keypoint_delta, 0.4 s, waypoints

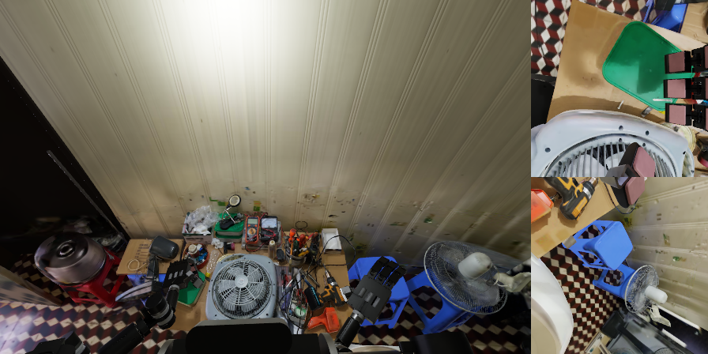R 414 1124 415, -5 37 93, 100 2 5, 117, tips -37 85 167, 68 210 227, 65 238 202, 64 257 170. L -369 1343 533, 78 37 50, 60 -67 -44, 64, tips -26 -97 158, -19 -161 173, -24 -183 148, -25 -201 120. Camera 1521, -1 73 69, 100 1 0

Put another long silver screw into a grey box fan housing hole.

Rt500500500i500500500m499500500r500500500 L512539516513466441553442485t500500500i500500500m500500500r500500500
